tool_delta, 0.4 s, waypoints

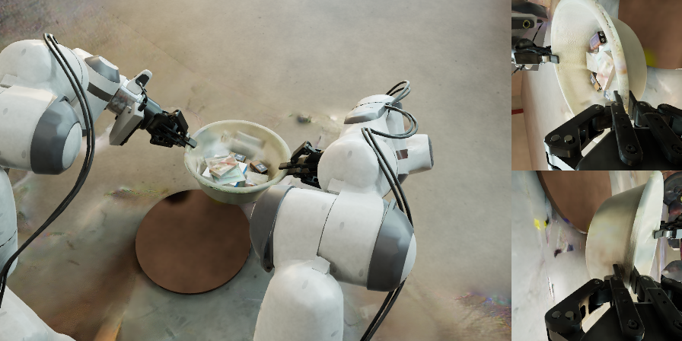R 74 993 701, -85 48 21, -40 -86 32, 16. L -165 988 773, 77 59 -25, -61 79 0, 12. Camera 1145, 0 82 57, 100 0 0

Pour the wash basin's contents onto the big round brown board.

R582507515502511528484 L569515475496517479488
